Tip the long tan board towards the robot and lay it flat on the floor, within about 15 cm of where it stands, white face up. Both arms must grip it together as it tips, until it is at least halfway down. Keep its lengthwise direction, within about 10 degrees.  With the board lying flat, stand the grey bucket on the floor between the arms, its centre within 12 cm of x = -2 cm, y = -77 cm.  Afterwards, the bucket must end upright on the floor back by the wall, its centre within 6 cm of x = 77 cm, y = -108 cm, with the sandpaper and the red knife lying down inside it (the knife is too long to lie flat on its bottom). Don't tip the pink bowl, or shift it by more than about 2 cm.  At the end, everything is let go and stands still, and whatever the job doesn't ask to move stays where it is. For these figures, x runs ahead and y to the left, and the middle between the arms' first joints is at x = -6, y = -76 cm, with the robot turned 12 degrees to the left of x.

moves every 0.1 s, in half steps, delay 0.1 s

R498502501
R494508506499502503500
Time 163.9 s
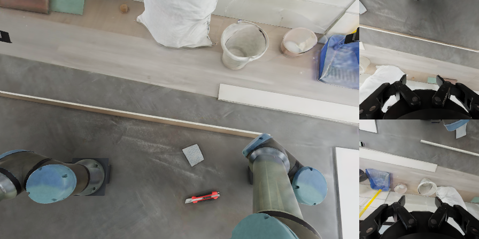C576 R617592326497588547400497499088 L383590325500588547400501498087

R487516513497502506500
R478526522494504510500
R468534528491506512500
R458544534489508513500
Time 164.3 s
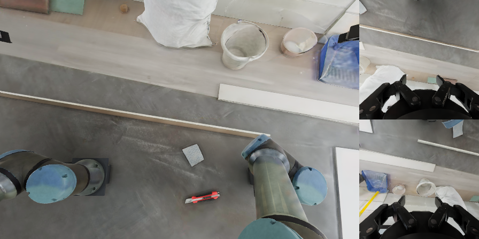C576 R615595329494589545400493501088 L383590325500588547400501498087

R448552538488510514500
R437562539486510515500
R426568539484512516500
R411578538481514516500
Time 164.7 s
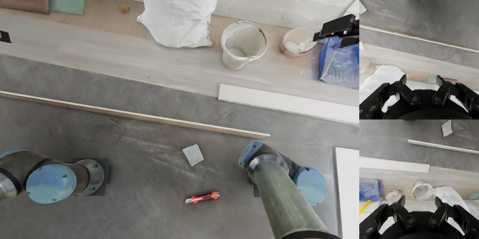C576 R603606336488592538402483509088 L383590325500588547400501498087

R400584535480516514500
R387592529479516512500
R378596521478516510500
R367602511477518509500
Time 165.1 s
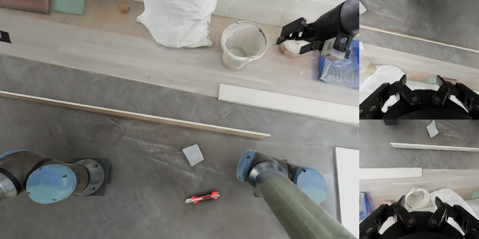C576 R586619341484594529405477520088 L383590325500588547400501498087

R363604499476518507500
R357608486477518504500
R355610474478518502500
R356612460480520498500
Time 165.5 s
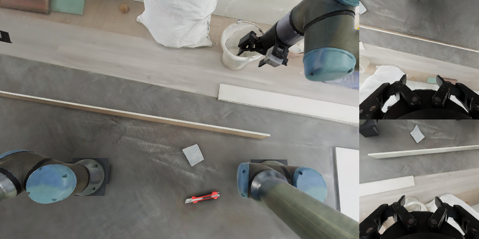C576 R558641340483597516409478535088 L383590325500588547400501498087

R359612446481520495500
R365610433483518494500
R372606424483518491500
R384602417488516491500
